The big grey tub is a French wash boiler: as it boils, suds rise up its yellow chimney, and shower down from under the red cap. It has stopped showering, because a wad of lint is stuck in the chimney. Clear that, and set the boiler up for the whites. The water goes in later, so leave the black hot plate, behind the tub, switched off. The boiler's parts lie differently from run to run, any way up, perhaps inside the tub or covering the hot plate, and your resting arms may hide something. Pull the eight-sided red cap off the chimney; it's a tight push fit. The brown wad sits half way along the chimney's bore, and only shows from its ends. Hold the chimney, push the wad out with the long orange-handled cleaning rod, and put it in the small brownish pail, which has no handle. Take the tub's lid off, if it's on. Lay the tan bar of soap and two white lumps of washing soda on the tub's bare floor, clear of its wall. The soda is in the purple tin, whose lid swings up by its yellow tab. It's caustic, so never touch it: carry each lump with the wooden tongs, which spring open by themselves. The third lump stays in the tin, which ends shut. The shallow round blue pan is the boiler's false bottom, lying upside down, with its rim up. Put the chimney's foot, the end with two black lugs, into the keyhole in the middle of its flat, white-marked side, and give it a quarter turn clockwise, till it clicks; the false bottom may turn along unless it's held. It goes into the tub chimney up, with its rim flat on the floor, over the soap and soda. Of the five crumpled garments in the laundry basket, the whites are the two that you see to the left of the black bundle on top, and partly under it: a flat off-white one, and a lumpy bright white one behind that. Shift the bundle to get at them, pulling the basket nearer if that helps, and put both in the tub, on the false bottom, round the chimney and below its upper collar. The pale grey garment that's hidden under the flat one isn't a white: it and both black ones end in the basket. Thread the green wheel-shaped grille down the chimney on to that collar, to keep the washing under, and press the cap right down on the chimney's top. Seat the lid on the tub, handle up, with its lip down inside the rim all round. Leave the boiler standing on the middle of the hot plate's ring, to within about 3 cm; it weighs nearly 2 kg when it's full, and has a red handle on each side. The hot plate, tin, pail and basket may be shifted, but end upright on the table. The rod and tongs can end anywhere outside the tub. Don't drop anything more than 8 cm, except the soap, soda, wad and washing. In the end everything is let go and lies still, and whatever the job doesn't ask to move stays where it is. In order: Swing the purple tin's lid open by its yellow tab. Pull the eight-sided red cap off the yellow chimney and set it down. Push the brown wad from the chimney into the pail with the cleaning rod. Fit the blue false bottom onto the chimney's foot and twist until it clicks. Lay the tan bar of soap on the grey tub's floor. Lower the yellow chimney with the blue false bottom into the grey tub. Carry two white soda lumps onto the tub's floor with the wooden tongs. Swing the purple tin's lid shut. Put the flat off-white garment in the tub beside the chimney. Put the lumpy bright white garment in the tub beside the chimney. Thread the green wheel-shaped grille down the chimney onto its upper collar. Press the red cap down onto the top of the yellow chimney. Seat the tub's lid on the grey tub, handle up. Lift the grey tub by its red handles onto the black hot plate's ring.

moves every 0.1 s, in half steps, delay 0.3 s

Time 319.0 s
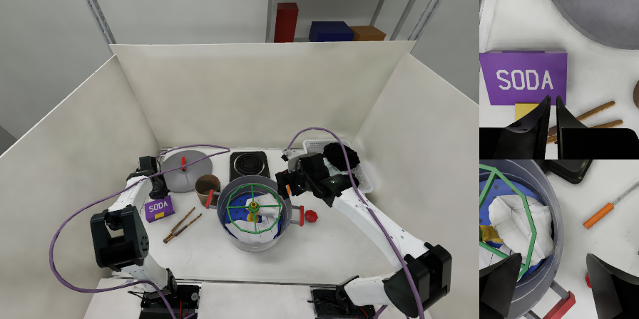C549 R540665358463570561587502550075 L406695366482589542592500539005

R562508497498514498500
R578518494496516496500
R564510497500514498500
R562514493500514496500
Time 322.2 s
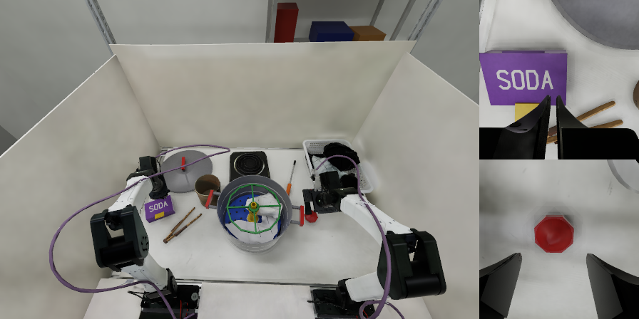C549 R576700350495590543600501509075 L406695366482589542592500539005

R496504508
R496502506
R498502504
hold
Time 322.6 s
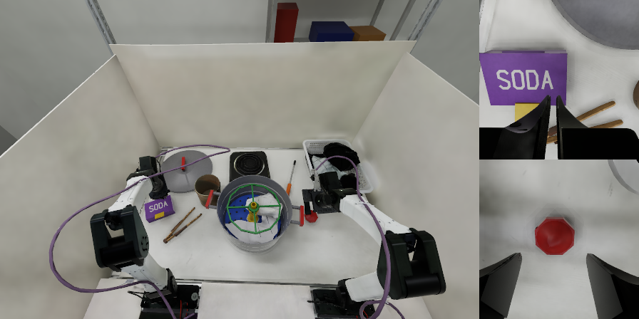C549 R575701350496590544600501508075 L406695366482589542592500539005

hold
hold
hold
R500520498
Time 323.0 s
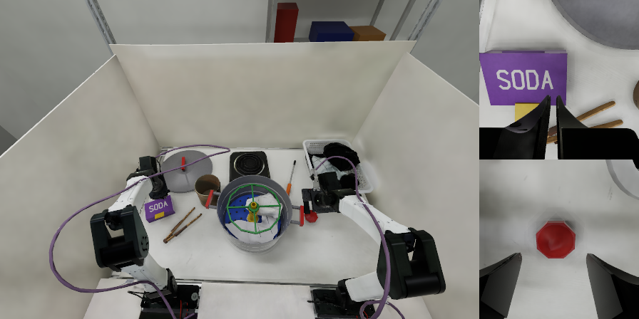C549 R575701351496589546600501507075 L406695366482589542592500539005

R500538498
R500538500
R498536504
R499526512
R497524512
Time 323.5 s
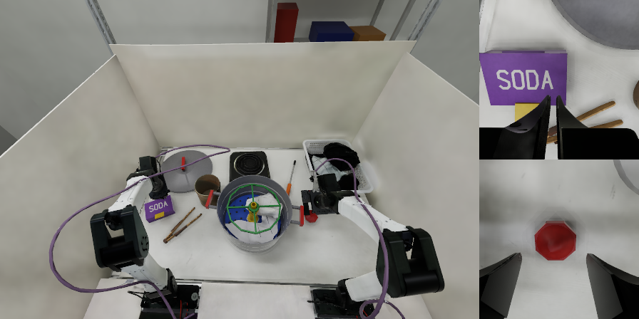C549 R575705350496590544600501507075 L406695366482589542592500539005

R498516508
R498512508
R499510510
R498514508
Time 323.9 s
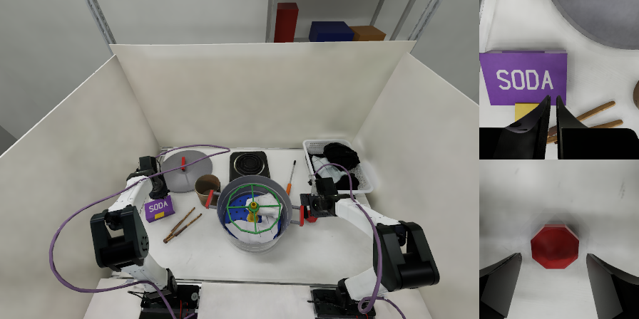C549 R575710350496590544600501507075 L406695366482589542592500539005

R498514504
R500514504
R498512506
R500510506
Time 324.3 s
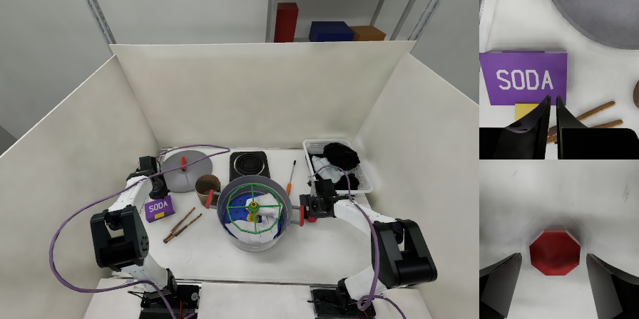C549 R575713351496590544600501507075 L406695366482589542592500539005

R500506504
R500500504
R500498504
R500498504
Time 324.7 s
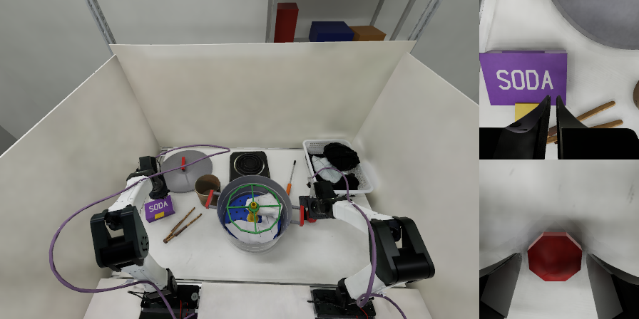C549 R575715351496590544600501507075 L406695366482589542592500539005

hold
hold
hold
R500498502500500500464
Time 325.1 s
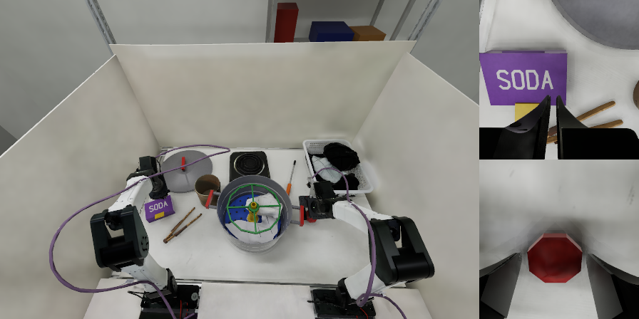C549 R575715351496589545600501507075 L406695366482589542592500539005

R500498502500500500464
R500498502500500500474
R500498500500500500485
R500498502500500500485
R500498502500500500485
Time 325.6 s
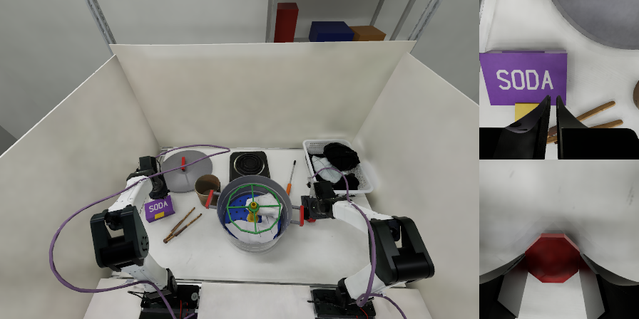C549 R575715351496589545600501507056 L406695366482589542592500539005

R500480500
R500460500
R500448500
R498436504
R498436506
R498442504
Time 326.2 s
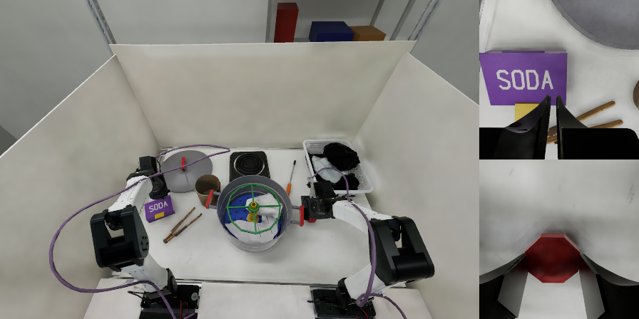C549 R575714350496590544600500507056 L406695366482589542592500539005

R500458500
R500468498
R500472500
R498472504
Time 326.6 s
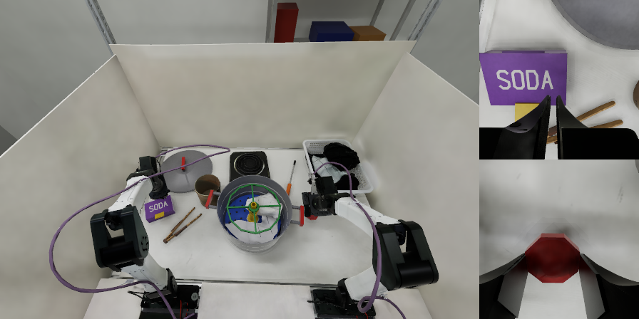C549 R575709351496590544600501507056 L406695366482589542592500539005

R498472506506500502490
R498470508506500502490
R499472510506500502490
R498482508
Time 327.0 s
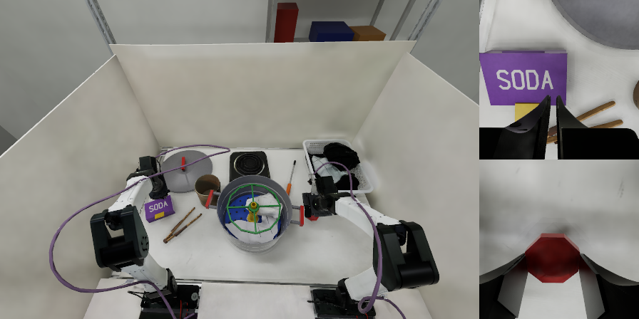C549 R575708350497591542600500507056 L406695366482589542592500539005

R500496502
R500504496
R500506496
R500504498
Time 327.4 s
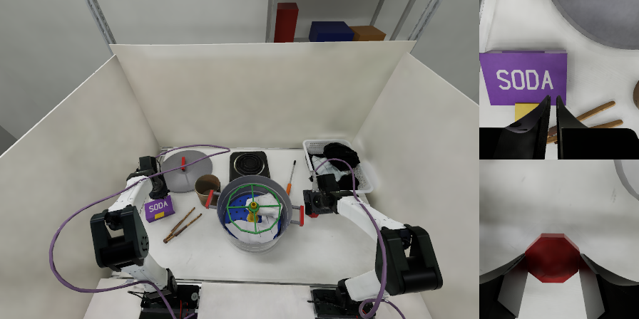C549 R575704352496589546600501507056 L406695366482589542592500539005

R500504498
R500504498
R500504498
R500504498
R500504498
R500504498
R502476500 L506498530510504503540
R504450498 L513494559518510505540
R504444500 L513494565520510507533
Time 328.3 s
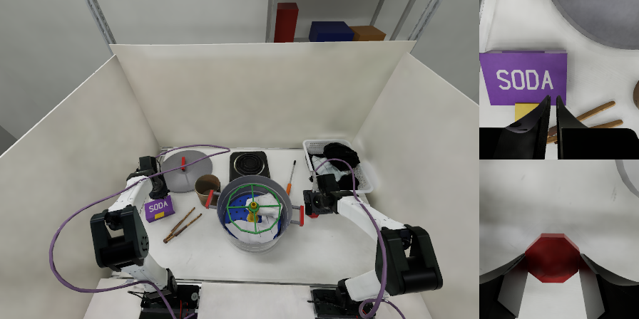C549 R575704351496589545600501507056 L406695366482589542592500539005

R502420504 L520498581526512509507
R502412498 L521498591533514510500
R504410494 L521496595535514512500
R500406492500496500490 L521500597537514514500
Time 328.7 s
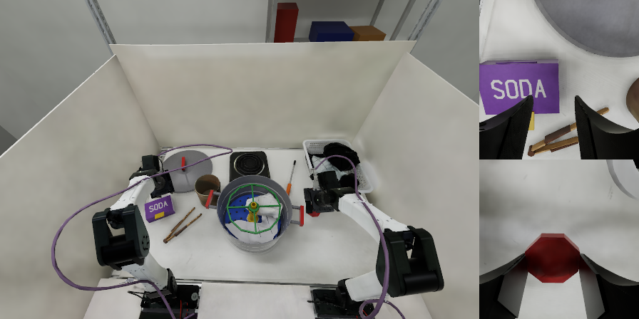C549 R575700352496590544600501507056 L408694371482586547593499537047

R497406486498494500490 L519506595537514514500
R495406484496492500490 L517512593537514514500
R479410481496482498490 L515510597537514514500
R465418476496472498490 L515506603537514514500
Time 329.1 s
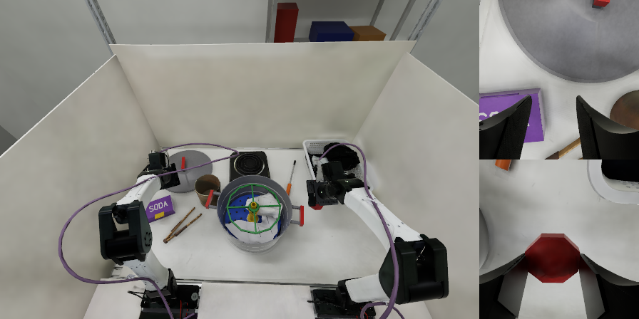C549 R575686353496588547600501507056 L412693383483577561595498530049

R455430472496466498490 L513500603537512514500
R434444469496458498490 L513492601537512512500
R422454470496452498490 L511480602537512512500
R437470475496460498490 L506468586533508510500
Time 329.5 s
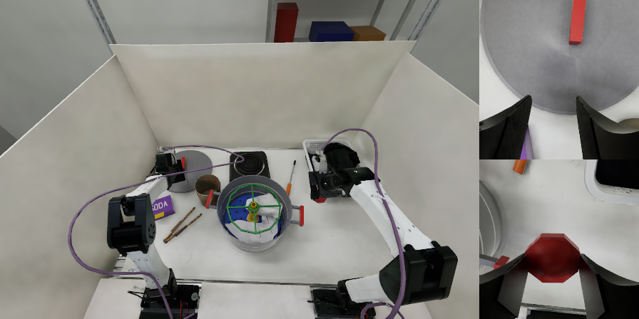C549 R572672353493588547599501512056 L415696396484567573597498523049

R433480477496458498490 L503460566528506509500
R429490480496458498490 L502462544522504505500
R435496483496462498490 L502468532516504505500
R423498486496460498490 L501474526512502503500
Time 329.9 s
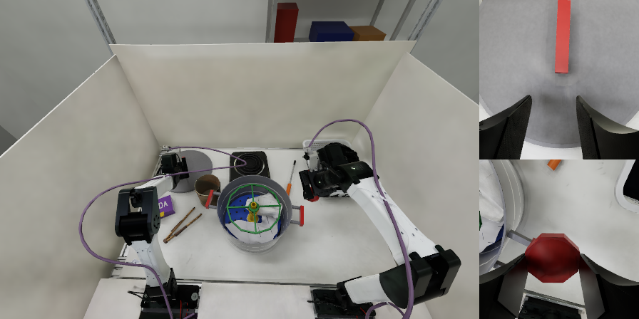C549 R562664350484588545595501531056 L416699405485559579598500519049

R419498486496458498490 L503478524510502503500
R427498490496462498490 L503480522510502501500
R419502488496458498490 L503488516506502502500
R419506488496458498490 L500498506
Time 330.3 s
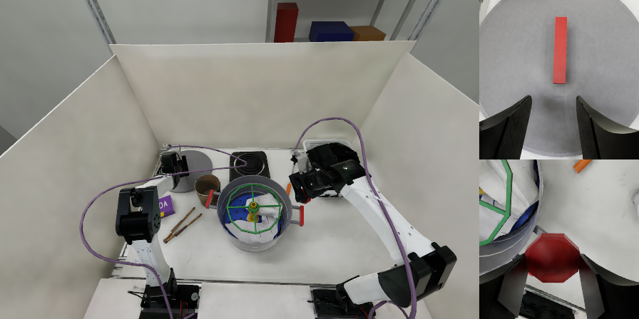C549 R552663347477588541588501547056 L416697408485555582598500518049

R427506490496462498490
R419510488498458498490 L500504498
R417512488498456500490
R427510490500462500490
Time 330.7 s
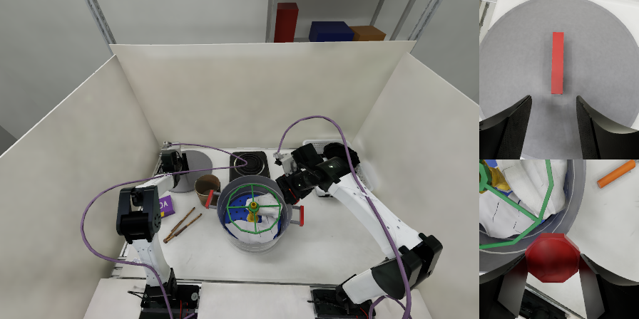C549 R540663346470589535578501563056 L417695410485551584599500517049

R429512490500462500490
R437512491500466502490
R438510495502466502490
R442510495502468502490
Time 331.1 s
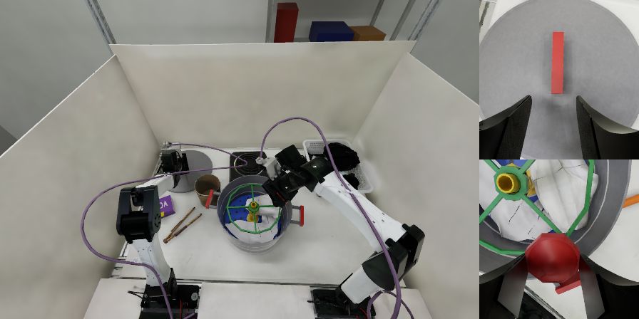C549 R529664344465589528565501576056 L417695410485552584599501517049

R456506500502476502490
R462504502502480504490
R466504502502482504490
R464504500502482504490
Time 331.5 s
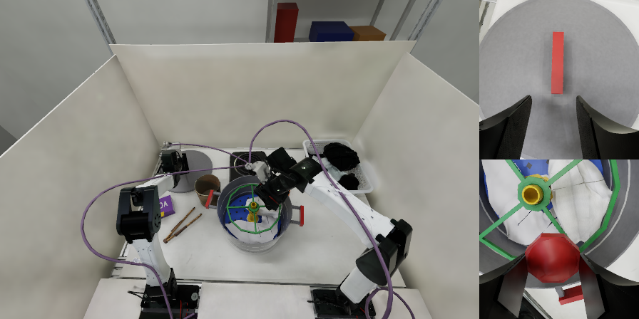C549 R523666342463590524556502583056 L417695410485552584599501517049

R460506500502480504490
R460504500504480504490
R462504502504482506490
R464502502504484506490
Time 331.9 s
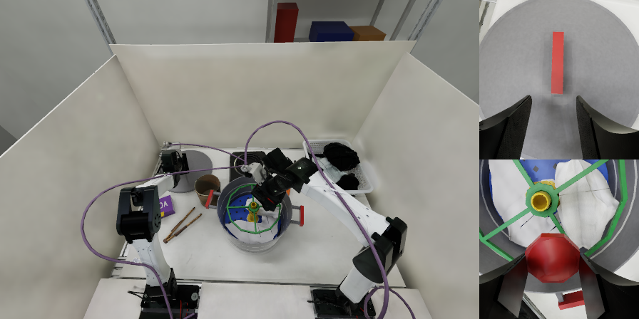C549 R519667342461590521550502586056 L417695410485552584599501517049

R470502506504486506490
R474502505502490504490
R478502507502490504490
R478500507502492504490
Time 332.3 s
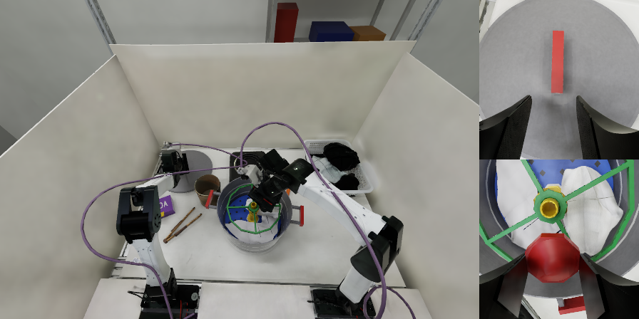C549 R517667341460589519546501589056 L417695410485552584599501517049

R480500505502492504490
R480500505502492504490
R482500503502494504490
R486500503
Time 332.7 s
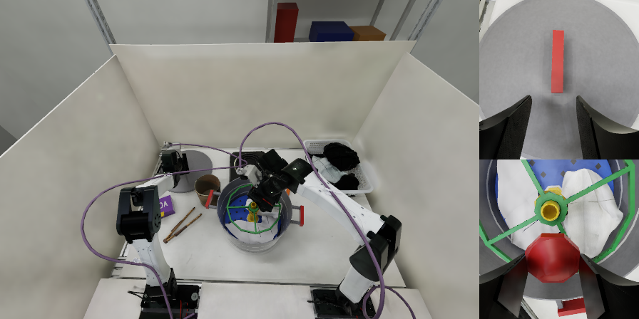C549 R516667341459589519544501590056 L417695410485552584599501517049

R492500502
hold
hold
hold
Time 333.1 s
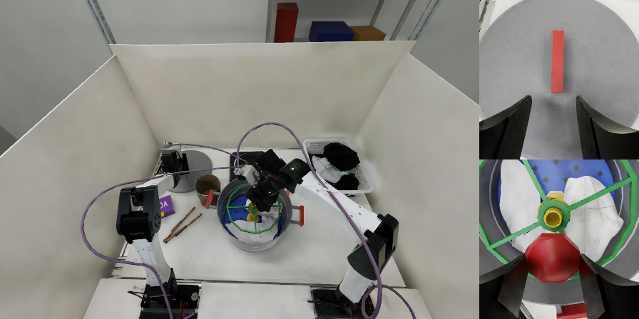C549 R514668342458589518542501591056 L417695410485552584599501517049

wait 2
R490498505 L499508522
R480498507 L496516538500502500500
R480498507 L496518538
R482502503 L496526532
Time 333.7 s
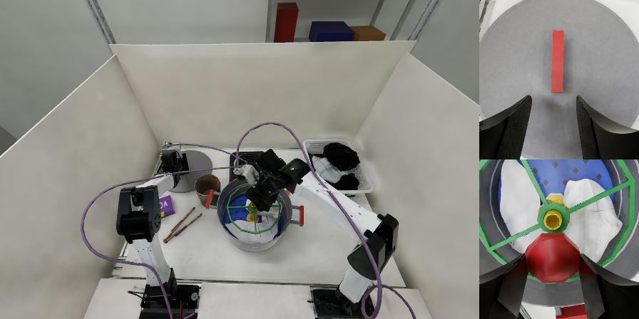C549 R513667342457588519542501591056 L417695410485552584599501517049

R486502503 L499524526
R486500505 L500518530500504500500
R494502500496504496490 L501514520
R498506498496504494490 L501514514
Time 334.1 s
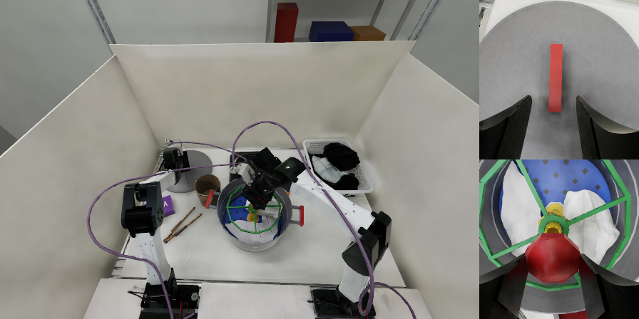C549 R509667344456588519540500592056 L416697416485552584599501517049

R500506496496506494490 L501512512
R498506496496506494490 L499510516
R500508496496506494490 L499512514
R506512498496506492490 L499514512
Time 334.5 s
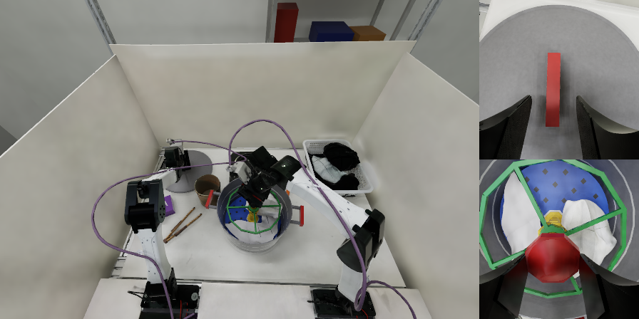C549 R506667345455587519539500592056 L416699420486552584599500517049

R510516497496506492490 L499514512
R512516495496506492490 L499512512
R512512495498506494490 L498510508
R512512495498506494490 L498508502
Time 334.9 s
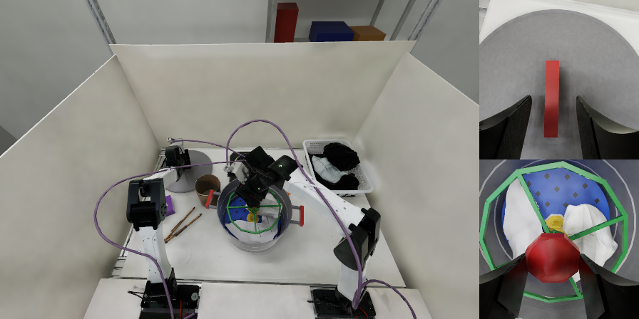C549 R504667346454587519539500592056 L416700422486551585599500516049

R512510495498506494490 L498508498
R514510495498506494490 L500508498
R514510495498506494490 L498508498
R512510495498506494490 L498508498
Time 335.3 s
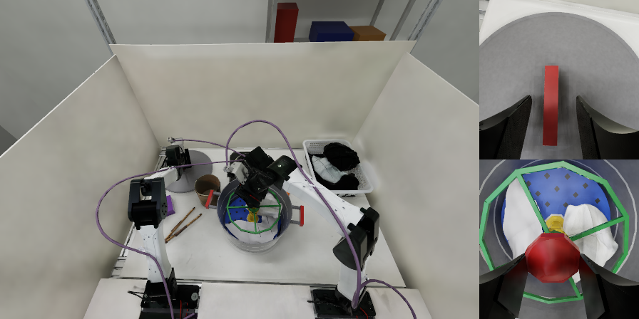C549 R504668346455587518539501592056 L416701424486551585599500516049

R510508495498504496490 L498508498
R506502496 L498506498
R504500496 L498504498
R504496498
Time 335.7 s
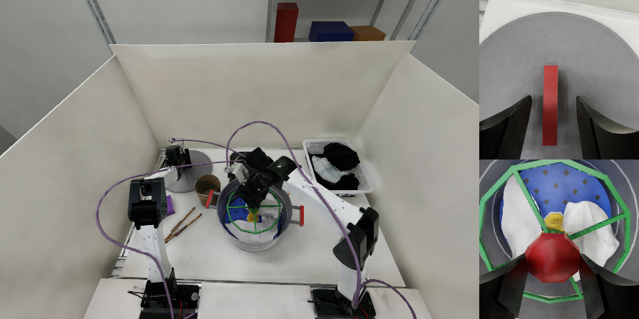C549 R505669345457588519540500591056 L416701424486551585599500516049

R502494498
R502494498
R502494498
R502494498
R502494498
R502494498
R502494498
R502498498 L500500500500500500460
R500500498 L500500500500500500460
R500504498 L500500500500500500462
